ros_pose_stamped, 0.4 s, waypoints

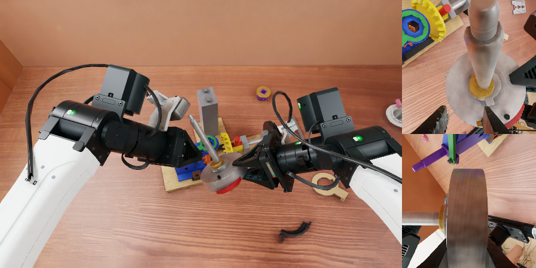R 266 -32 240, 4 82 -58, -53 -47 -70, 26. L 282 71 265, 16 -64 -75, -31 -76 58, 29. Camera 54 8 754, 49 8 -87, 5 -100 -6
right_pose: {position: {x: 0.2660, y: -0.0315, z: 0.2398}, orientation: {x: -0.851, y: 0.255, z: 0.112, w: 0.446}}
right_gripper: {position: 0.0258}
left_pose: {position: {x: 0.2822, y: 0.0706, z: 0.2653}, orientation: {x: 0.929, y: -0.120, z: 0.127, w: 0.327}}
left_gripper: {position: 0.0286}

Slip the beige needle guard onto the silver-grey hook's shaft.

right_pose: {position: {x: 0.3050, y: -0.0474, z: 0.2726}, orientation: {x: -0.864, y: 0.041, z: -0.047, w: 0.500}}
right_gripper: {position: 0.0000}
left_pose: {position: {x: 0.2791, y: 0.0750, z: 0.2772}, orientation: {x: 0.864, y: -0.304, z: 0.291, w: 0.276}}
left_gripper: {position: 0.0295}
